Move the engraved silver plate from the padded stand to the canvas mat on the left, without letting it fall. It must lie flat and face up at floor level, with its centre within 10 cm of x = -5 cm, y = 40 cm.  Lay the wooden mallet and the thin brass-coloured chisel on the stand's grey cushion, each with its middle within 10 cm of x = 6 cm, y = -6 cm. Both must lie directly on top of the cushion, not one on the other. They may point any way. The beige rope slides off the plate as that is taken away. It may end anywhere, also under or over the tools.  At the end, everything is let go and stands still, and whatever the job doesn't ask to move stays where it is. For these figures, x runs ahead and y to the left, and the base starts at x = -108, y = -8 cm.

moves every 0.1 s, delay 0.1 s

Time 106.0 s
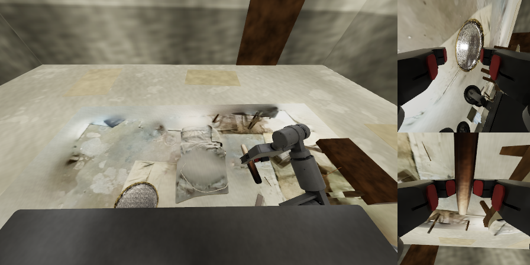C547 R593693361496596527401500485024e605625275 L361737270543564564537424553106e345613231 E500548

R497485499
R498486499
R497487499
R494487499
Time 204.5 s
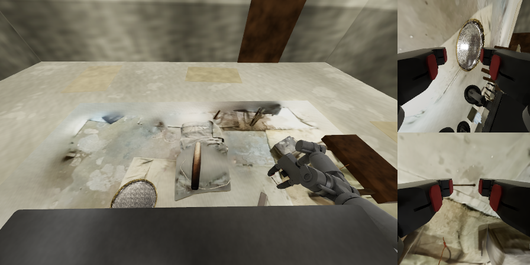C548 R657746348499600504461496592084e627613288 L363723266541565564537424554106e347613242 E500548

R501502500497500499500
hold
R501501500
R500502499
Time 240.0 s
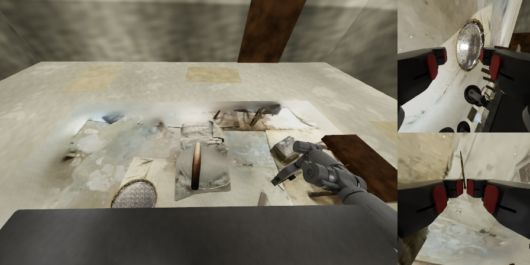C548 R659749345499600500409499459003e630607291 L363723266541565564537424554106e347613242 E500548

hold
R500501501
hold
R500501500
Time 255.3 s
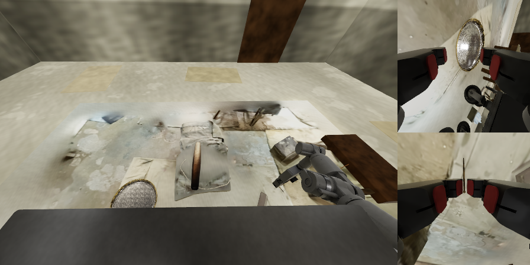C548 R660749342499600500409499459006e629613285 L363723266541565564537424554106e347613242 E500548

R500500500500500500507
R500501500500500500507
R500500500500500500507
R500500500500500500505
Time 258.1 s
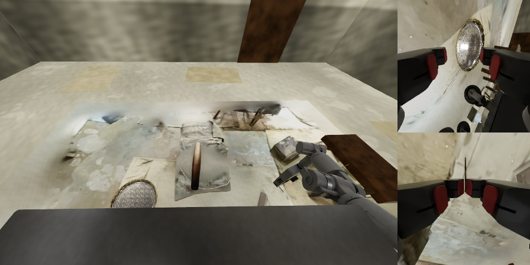C548 R661748342499600500409499459006e629612286 L363723266541565564537424554106e347613242 E500548

R500501500500500500506
R500501500500500500509
R500501500500500500509
R500501499500500500509
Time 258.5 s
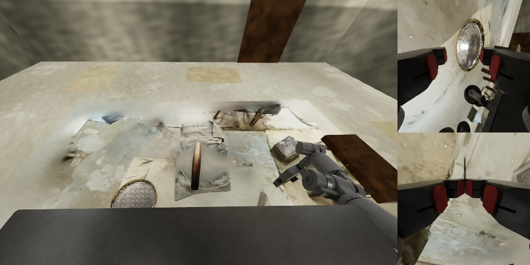C548 R660748342499600499409499459006e629612286 L363723266541565564537424554106e347613242 E500548

R500501500500500500508
R500501500500500500509
R500500500500500500509
R500500499500500500508
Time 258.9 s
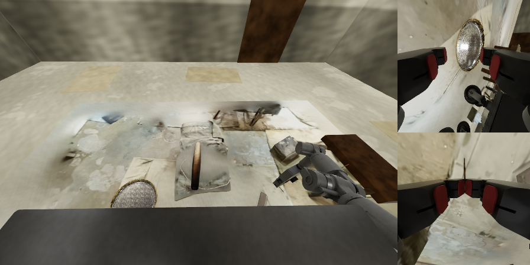C548 R660749342499600499409499459007e629612286 L363723266541565564537424554106e347613242 E500548

R500501500500500500509
R500501501500500500509
R500500500500500500509
R500500500500500500509
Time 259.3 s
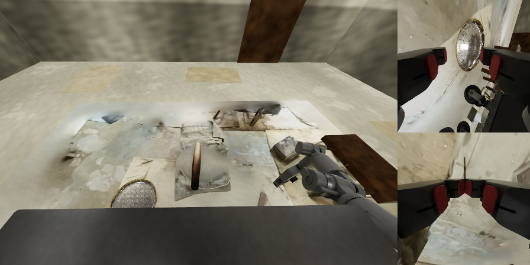C548 R661749342499600500409499459005e629612287 L363723266541565564537424554106e347613242 E500548

R500501500500500500509
R500500500500500500509
R499500499500500500505
R500501499500500500505
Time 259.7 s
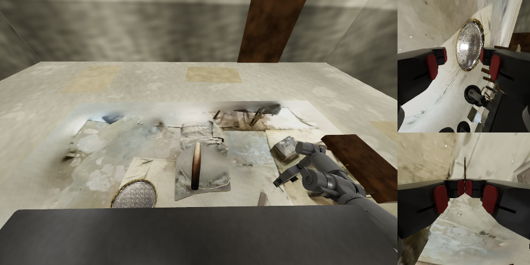C548 R661748343500600500409500459007e629612286 L363723266541565564537424554106e347613242 E500548

hold
hold
hold
hold
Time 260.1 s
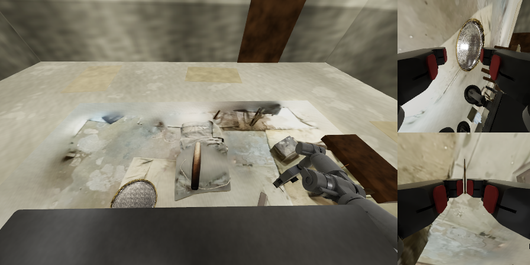C548 R661749342499600499409499459014e629612286 L363723266541565564537424554106e347613242 E500548

hold
hold
R500500500500500500507
R500500501500500500507
hold
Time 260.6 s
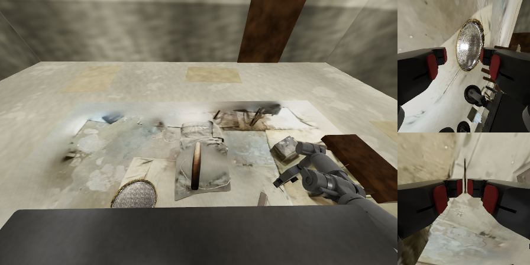C548 R661749342499600499409499459011e629612286 L363723266541565564537424554106e347613242 E500548

R500500500500500500507
R500500500500500500512
hold
hold
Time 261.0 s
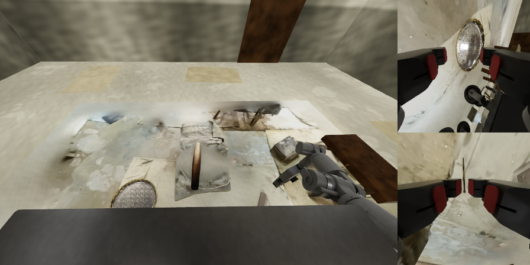C548 R661749342499600500409499459022e629612286 L363723266541565564537424554106e347613242 E500548

hold
hold
R500500500500500500512
R500500500500500500510
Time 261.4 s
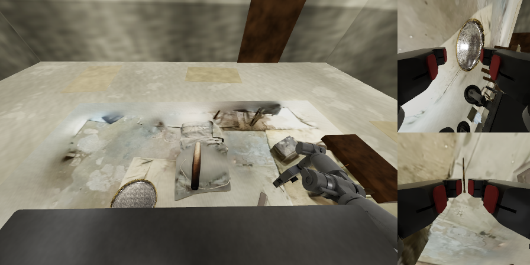C548 R661749342499600500409499459023e629612286 L363723266541565564537424554106e347613242 E500548

hold
hold
R500501500500500500507
R500501499500500500509
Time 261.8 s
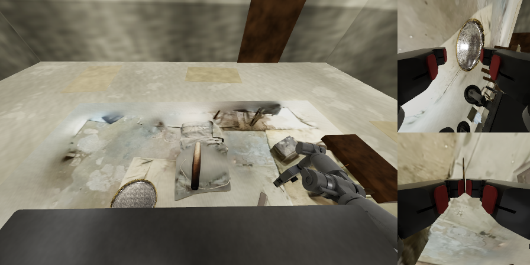C548 R661749342499600499409499459025e629612286 L363723266541565564537424554106e347613242 E500548

hold
hold
hold
R500500500500500500505
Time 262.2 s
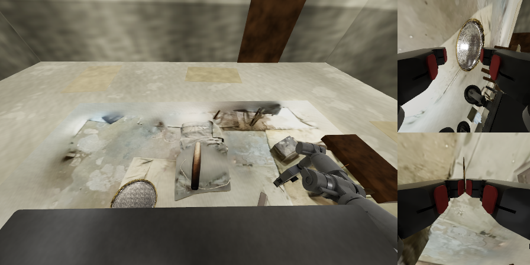C548 R661748343500600500409500459010e629612286 L363723266541565564537424554106e347613242 E500548

R500500500500500500510
R500500500500500500508
hold
hold
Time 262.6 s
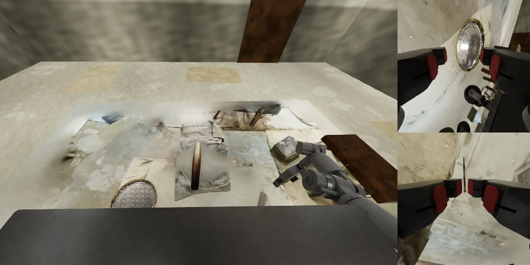C548 R661748343500600500409500459021e629612286 L363723266541565564537424554106e347613242 E500548

hold
R500501500500500500506
R500501500500500500510
R500500501500500500509
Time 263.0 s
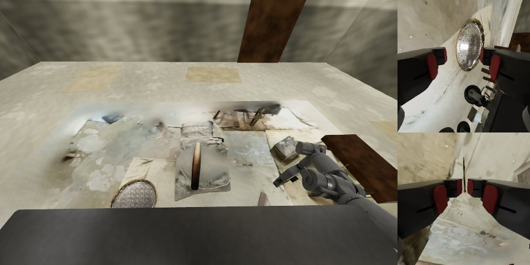C548 R661748342499600500409499459024e629612286 L363723266541565564537424554106e347613242 E500548

hold
hold
hold
R500500500500500500506
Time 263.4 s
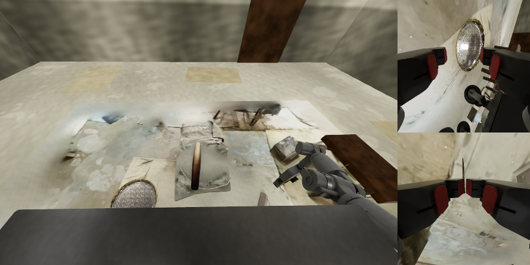C548 R661749342499600499409499459009e629612286 L363723266541565564537424554106e347613242 E500548

R500500500500500500517
R500501499500500500508
hold
hold
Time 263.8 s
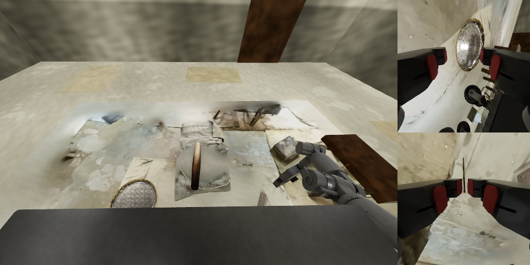C548 R661748342500600500409499459020e629612286 L363723266541565564537424554106e347613242 E500548

hold
hold
R500500500500500500507
R500500500500500500514
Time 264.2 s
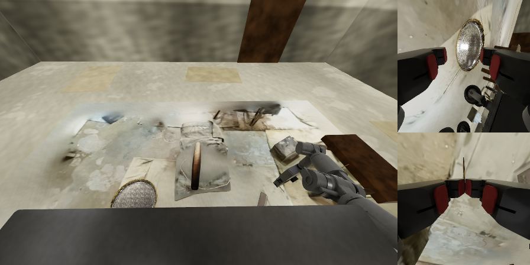C548 R661748343500600500409500459024e629612286 L363723266541565564537424554106e347613242 E500548

hold
hold
hold
R500500500500500500506
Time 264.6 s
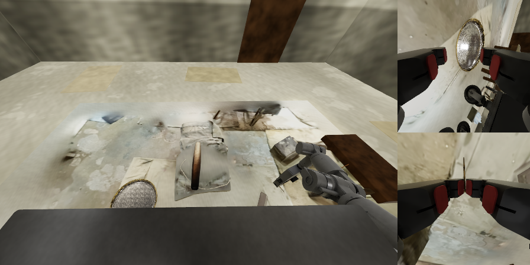C548 R661748343500600500409500459008e629612286 L363723266541565564537424554106e347613242 E500548

R500500500500500500517
R500501500500500500506
R500501500500500500495
hold
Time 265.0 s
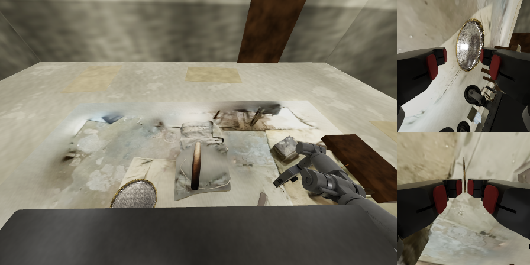C548 R661748342500600500409499459021e629612286 L363723266541565564537424554106e347613242 E500548

hold
hold
hold
hold
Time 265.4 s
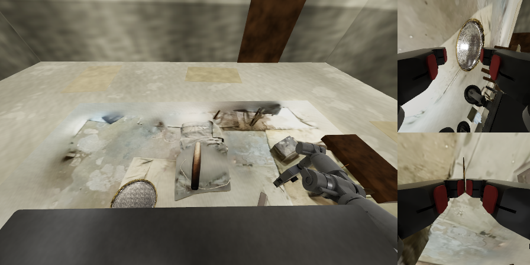C548 R661748342500600500409499459008e629612286 L363723266541565564537424554106e347613242 E500548

R500500500500500500507
R500500500500500500512
R500500500500500500512
R500500500500500500508
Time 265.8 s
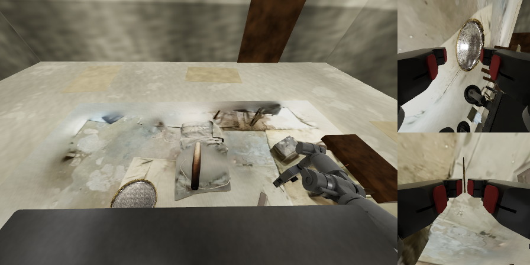C548 R661748342500600500409499459021e629612286 L363723266541565564537424554106e347613242 E500548

hold
hold
hold
hold
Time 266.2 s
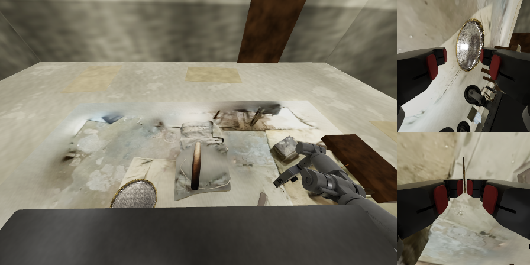C548 R661748342500600500409499459015e629612286 L363723266541565564537424554106e347613242 E500548

hold
hold
R500501500500499500505
hold
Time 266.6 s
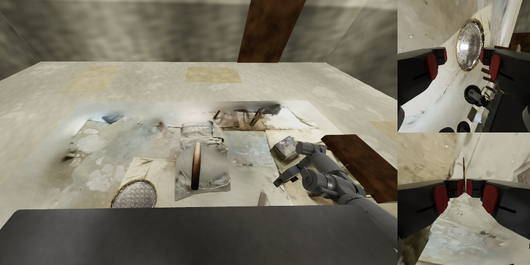C548 R661748343500600500409499459011e629612286 L363723266541565564537424554106e347613242 E500548

hold
R500500500500500500506
R500500500500500500508
R499500500500500500513
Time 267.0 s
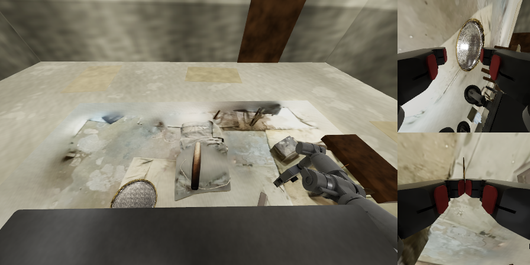C548 R661748342499600500409499459012e629612286 L363723266541565564537424554106e347613242 E500548

R500500500500500500507
R500501500500500500508
hold
hold
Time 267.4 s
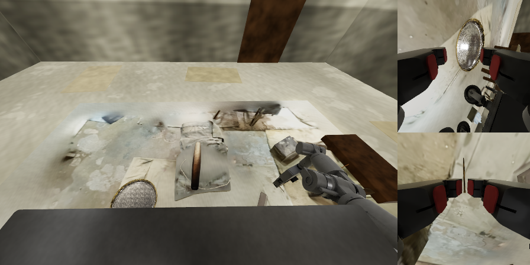C548 R661749342500600500409499459020e629612286 L363723266541565564537424554106e347613242 E500548

hold
hold
hold
hold
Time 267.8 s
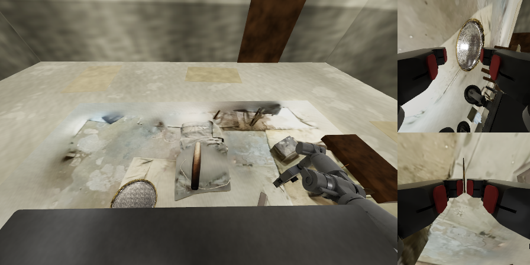C548 R661749342499600500409499459012e629612286 L363723266541565564537424554106e347613242 E500548

hold
R500500500500500500505
R500500500500500500505
R500500500500500500513
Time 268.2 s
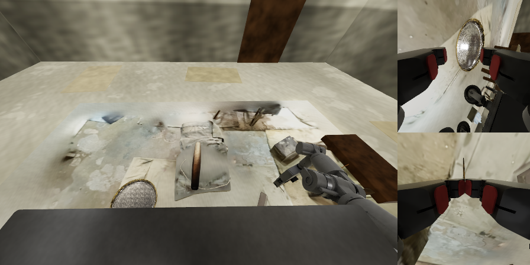C548 R661748342499600500409499459007e629612286 L363723266541565564537424554106e347613242 E500548

R500500500500500500513
R500500500500500500507
R500500500500500500508
hold
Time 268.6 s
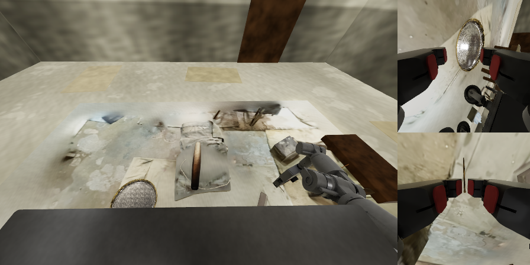C548 R661748342500600500409499459021e629612286 L363723266541565564537424554106e347613242 E500548

hold
hold
hold
hold
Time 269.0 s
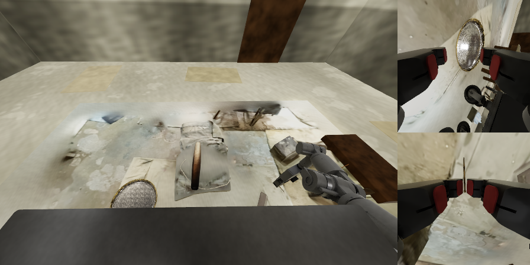C548 R661748343500600500409500459009e629612286 L363723266541565564537424554106e347613242 E500548

hold
R500501500500500500505
R500501500500500500509
R500500500500500500506
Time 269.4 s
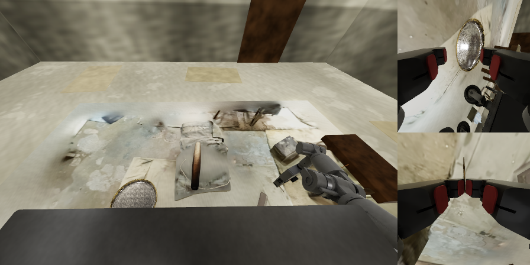C548 R661748342499600500409499459017e629612286 L363723266541565564537424554106e347613242 E500548

R500500500500500500508
hold
hold
hold
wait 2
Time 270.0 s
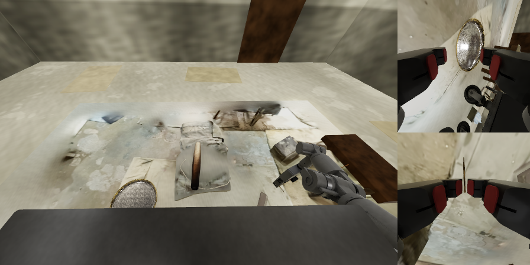C548 R661748343499600500409499459016e629612286 L363723266541565564537424554106e347613242 E500548

hold
hold
hold
hold
hold
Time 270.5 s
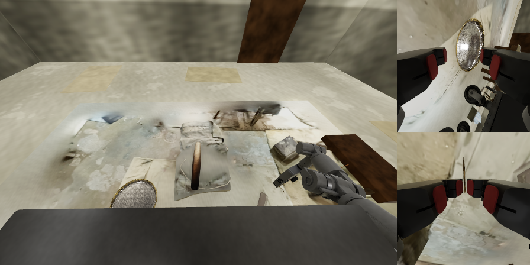C548 R661748342499600500409499459017e629612286 L363723266541565564537424554106e347613242 E500548

hold
hold
R500501500500500500495
R500502500500500500507
hold
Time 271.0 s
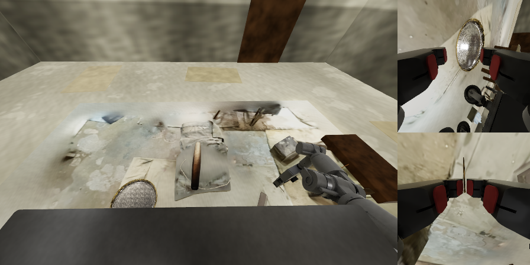C548 R661749342499600500409499459016e629612286 L363723266541565564537424554106e347613242 E500548

R500501500500500500495
R501501499500504500495
R501501499500507500506
R501501499499510500500
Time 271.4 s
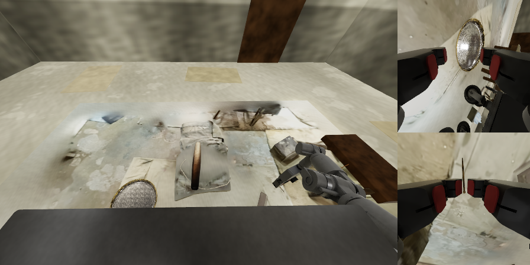C548 R661749342499600500407499463013e629612286 L363723266541565564537424554106e347613242 E500548

R502500498500511500506
R502499500500512500506e500502497
R502501498500513500507
R502501498500515500507
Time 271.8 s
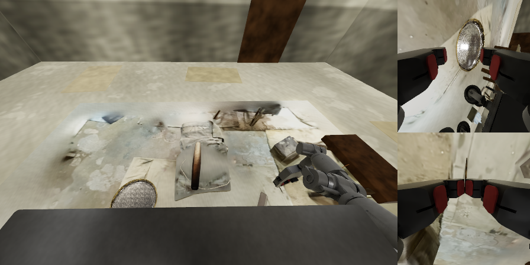C548 R662749341499600499402499481003e630612287 L363723266541565564537424554106e347613242 E500548

R502501498500516500505
R503500498500516500500
R503500498500516500505
R503500498500516500500
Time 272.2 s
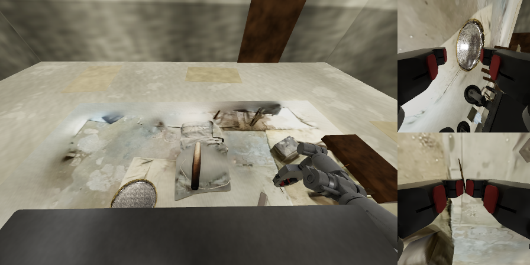C548 R662749341499600500400499505007e630612286 L363723266541565564537424554106e347613242 E500548

R503501497500517500500
R503501497500517500500
R502501498499517500500
R503500498499517500500
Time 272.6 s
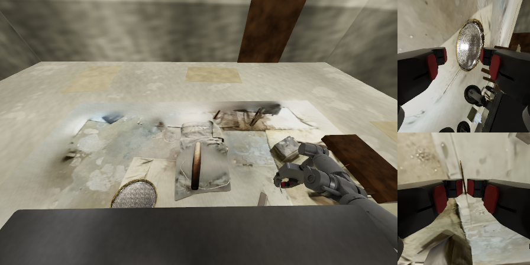C548 R664749339499600499405499530012e631613286 L363723266541565564537424554106e347613242 E500548

R503500498500517500500e502502497
R502500498500516500500
R502501497500516500500
R502501498500515500506
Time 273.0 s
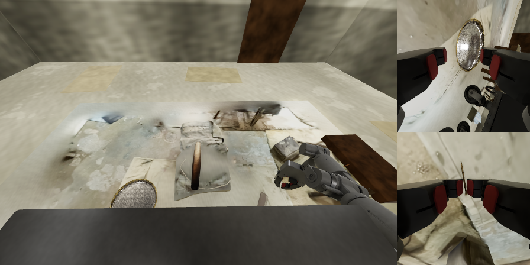C548 R665749339499600500415499553007e631612286 L363723265541565564537424554106e347613242 E500548

R502501498500514500506
R503500499500512499505
R502500498500511500506
R502500498500510500506
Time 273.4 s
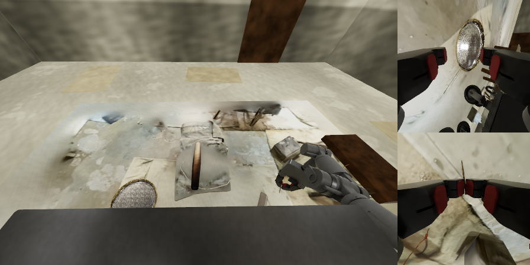C548 R666749339500600500426500568004e631613285 L363723266541565564537424554106e347613242 E500548

R500501499500509500500
R500501499500505500500
hold
hold
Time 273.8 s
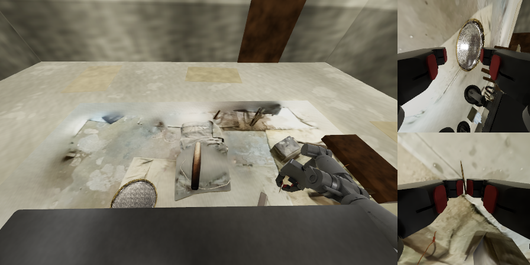C548 R666749338500600500432500574012e632613285 L363723266541565564537424554106e347613242 E500548

hold
hold
R500500500500500500506
R500500500500500500507
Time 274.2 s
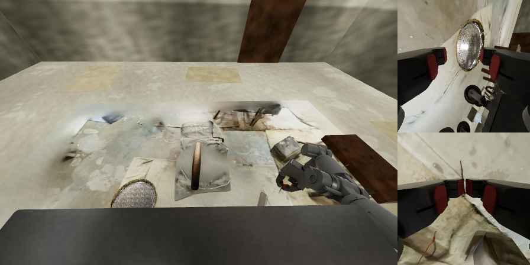C548 R666749338500600500432500574003e632613285 L363723266541565564537424554106e347613242 E500548

R500501500500500500507
hold
hold
hold
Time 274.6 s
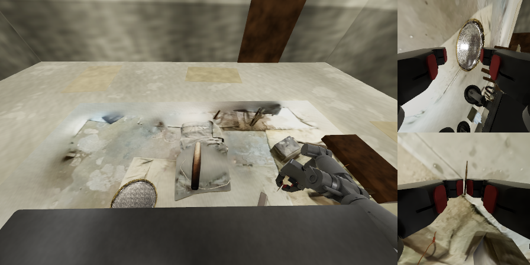C548 R666749338499600500432500574012e632613285 L363723266541565564537424554106e347613242 E500548

hold
hold
R500500500500500500506
R500500500500500500507
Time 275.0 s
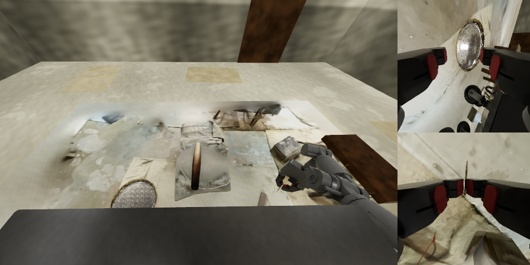C548 R666749338499600500432500574003e632613285 L363723266541565564537424554106e347613242 E500548

R500500500500500500507
R500500500500500500507
hold
hold
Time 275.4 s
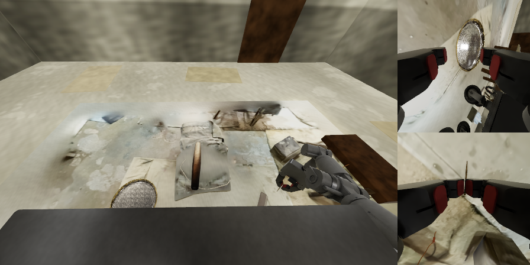C548 R666749338499600500432500574007e632613285 L363723266541565564537424554106e347613242 E500548

hold
hold
hold
hold
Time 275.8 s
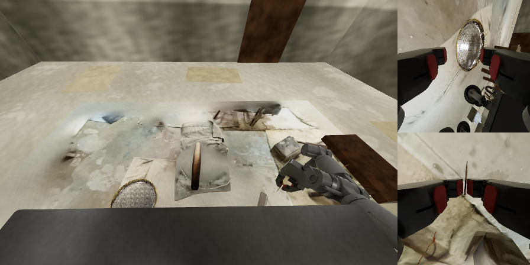C548 R666749338499600500432500574013e632613285 L363723266541565564537424554106e347613242 E500548

R500501500500500500506
R500501500500500500506
R500500500500500500507
R500500500500500500507
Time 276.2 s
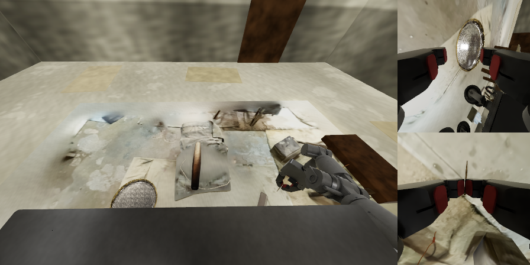C548 R666749338499600500432500574004e632613285 L363723266541565564537424554106e347613242 E500548

R500501500500500500516
R500500501500500500514
R500500500
hold
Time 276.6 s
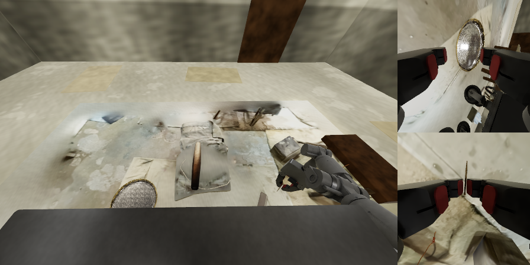C548 R666749338499600500432500574016e632613285 L363723266541565564537424554106e347613242 E500548

R500500500500500500506
R500500500500500500516
hold
hold
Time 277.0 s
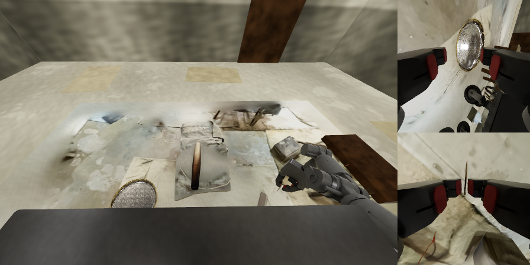C548 R666749338499600500432500574023e632613285 L363723266541565564537424554106e347613242 E500548

hold
R500500500500500500506
R500500500500500500511
R500501500500500500511
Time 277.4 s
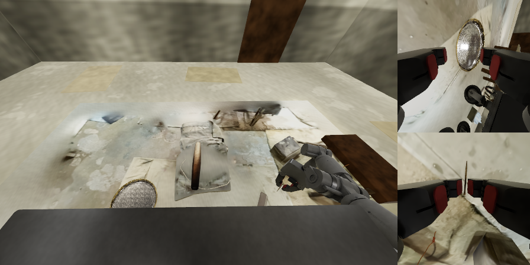C548 R666749338499600500432500574025e632613285 L363723266541565564537424554106e347613242 E500548

hold
hold
hold
R500500500500500500512
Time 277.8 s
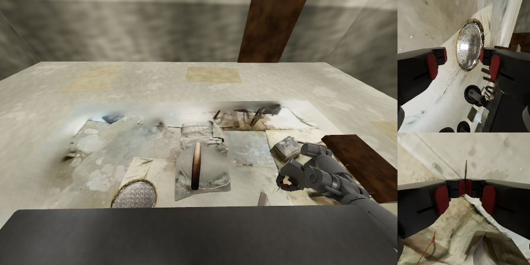C548 R666749338499600500432499574024e632613285 L363723266541565564537424554106e347613242 E500548

hold
hold
hold
hold
